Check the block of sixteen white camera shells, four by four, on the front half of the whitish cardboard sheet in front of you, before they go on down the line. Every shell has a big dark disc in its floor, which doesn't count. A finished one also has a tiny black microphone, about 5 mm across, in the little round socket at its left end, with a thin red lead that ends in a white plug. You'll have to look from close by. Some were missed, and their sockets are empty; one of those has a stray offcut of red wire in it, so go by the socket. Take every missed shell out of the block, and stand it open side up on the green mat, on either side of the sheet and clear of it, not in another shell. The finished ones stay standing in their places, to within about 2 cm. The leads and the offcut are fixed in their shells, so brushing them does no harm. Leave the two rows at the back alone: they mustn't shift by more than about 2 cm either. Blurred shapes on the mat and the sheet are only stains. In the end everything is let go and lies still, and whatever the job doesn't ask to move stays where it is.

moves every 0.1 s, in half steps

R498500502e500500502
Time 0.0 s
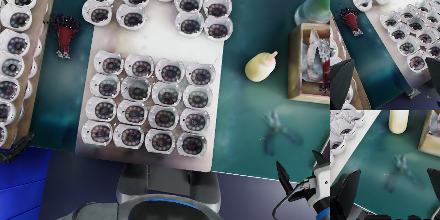C582 R573673246476558578596500530082e567671183 L422657264547558567583496444082e423649200

R491500511502496504500e503504508
R482500522505490508500e506508518
R469498533507482513500e509512529
R457496542509476517500e511514539
R446494549510470519500e514514547
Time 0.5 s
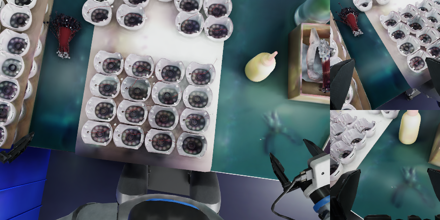C582 R568672253463551578592506539082e569673189 L422657264547558567583496444082e423649200

R434490554510466519500e515512557
R423486557510460519500e516510565
R411482558508456519500e514508573
R402480554506452520500e513502579
R396478549506448518500e509496586
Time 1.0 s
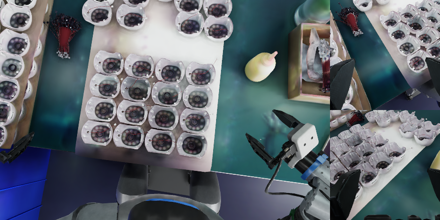C582 R551667266434537566574513566082e572674205 L422657264547558567583496444082e423649200

R391476541503446514500e507490588
R386472534503446508500e504480592
R386472524500446500500e502470592
R387476514498446496500e498462591
R392482505495448490500e493454587
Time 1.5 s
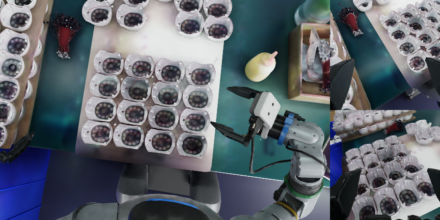C582 R527660274413534536542513590082e572669225 L422657264547558567583496444082e423649200

R400486499495452484500e489446581
R409490494496458478500e486440575
R421494493496464474500e484434568
R433500492496470472500e481432558
R445504495495476470500e480430550
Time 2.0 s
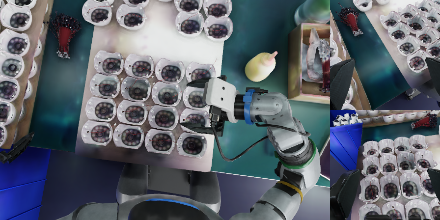C582 R510658274413548511518509598082e569657240 L422657264547558567583496444082e423649200

R458504498497480468500e479430542
R468504501501486468500e479430534
R476502506503492470500e480432526
R485502509504496472500e481438518
R491498511504498476500e481442514
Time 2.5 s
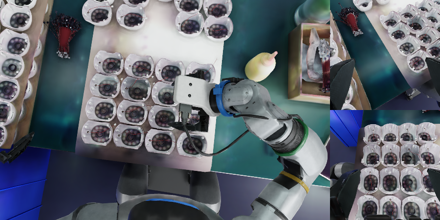C582 R503659274428569503509505599082e564641247 L422657264547558567583496444082e423649200

R495496512506502477500e485448507
R499492514506504481500e486456505
R499490512507504485500e488464503
R501490512505504492500e492472501
R501488508504502496500e494480499
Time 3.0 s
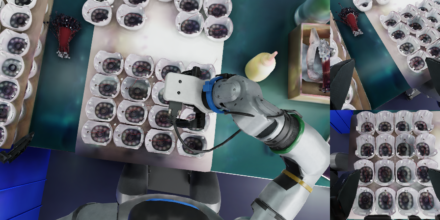C582 R503659276438578506511502599082e562634248 L422657264547558567583496444082e423649200

R499488506e496488500
R494486504
R494484504506500501500
R494482504506500501500
R494482503506498501500
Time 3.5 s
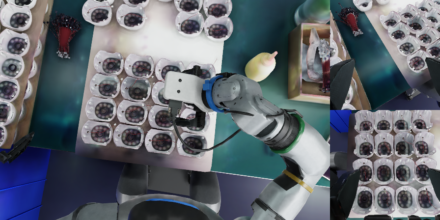C582 R503659276438579506512501599082e562633248 L422657264547558567583496444082e423649200

R494486503
R496492502
R498494500
R498496500
hold
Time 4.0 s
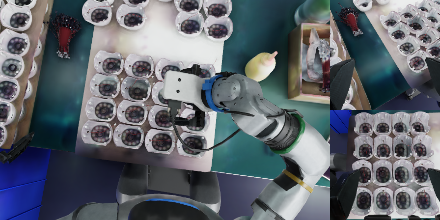C582 R502658276438578507511500599082e561632248 L422657264547558567583496444082e423649200

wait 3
R502504502e502502500
R505512512508498497500e502502500
R510522525515496491500e504504498
R519538537525492484500e506506497
R527550540530486477500e508508497
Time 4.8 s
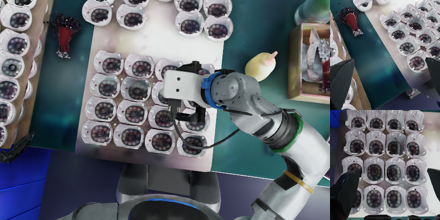C582 R503660280440579511509492599082e562632248 L422657264547558567583496444082e423649200

R533560539536478471500e510508495
R541570535535470465500e510508495
R546580524532460457500e509508493
R553588510528454453500e511510493
R560590497524448450500e511510493
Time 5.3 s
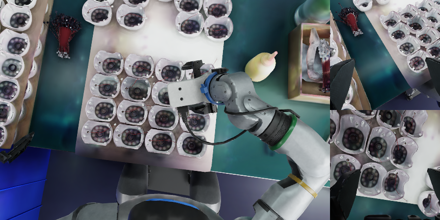C582 R513676286460589520477469592082e564634247 L422657264547558567583496444082e423649200

R565592482516444450500e513510491
R566588472510444451500e511508493
R565582464502446454500e509508493
R559570463499454460500e507508493
R549554468497462468500e508506495
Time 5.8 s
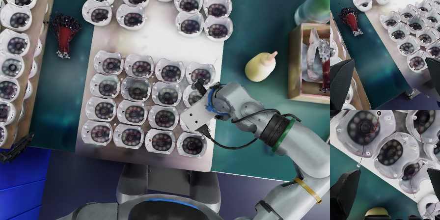C582 R525692281484598514436479574082e566636245 L422657264547558567583496444082e423649200

R536536475496476478500e506504496
R519520486497488488500e504504498
R509510491497496494500
R506506496
R502506496
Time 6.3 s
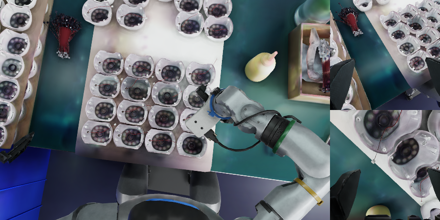C582 R528694279490599512429484569082e566636245 L422657264547558567583496444082e423649200

R502504496
R502504496
R502504498
R502504498
R502502500
hold
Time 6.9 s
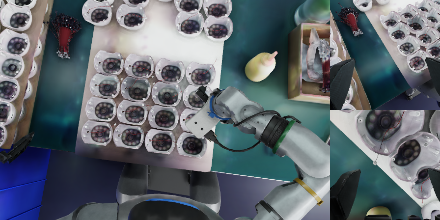C582 R528695278490599511429485568082e566636245 L422657264547558567583496444082e423649200

hold
hold
R502504500500498502460
R504506500500496502460
R502510500500496502460
R500510502502498500468
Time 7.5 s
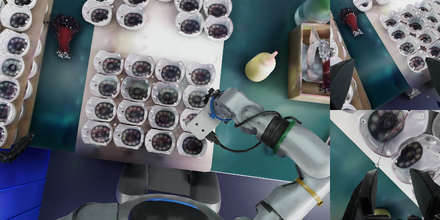C582 R528696278489599511427485567033e567637245 L422657264547558567583496444082e423649200

R500516504502500500480
R498520504500500500491
R496522504
R497522506
R499524506
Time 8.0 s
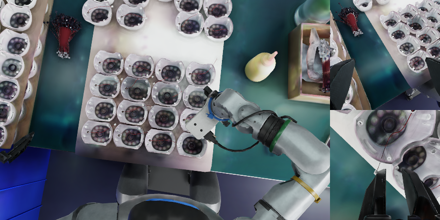C582 R528701278489599510427485567019e566639246 L422657264547558567583496444082e423649200

R499524506
R499520506
R498516504
R498510504502502500492
R498508502502500500492
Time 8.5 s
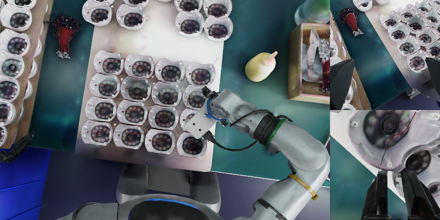C582 R528705279490599511427485567014e565642247 L422657264547558567583496444082e423649200

R498506502500500500491
R500504502500500500495
R500502502500500500492
R500500500500500500494
R500494500500500500495
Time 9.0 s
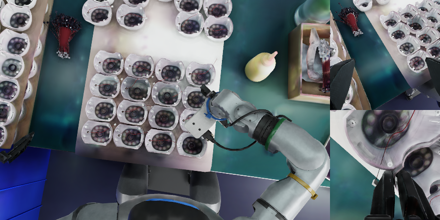C582 R528705279490599511427485567006e565641247 L422657264547558567583496444082e423649200

R500488500500500500495
R500464500
R498444502
R494428501
R492426497
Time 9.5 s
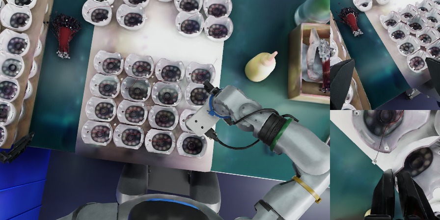C582 R529696280492599512428485568006e566637246 L422657264547558567583496444082e423649200

R492426497
R492426497
R494450497
R494474497
R494492497
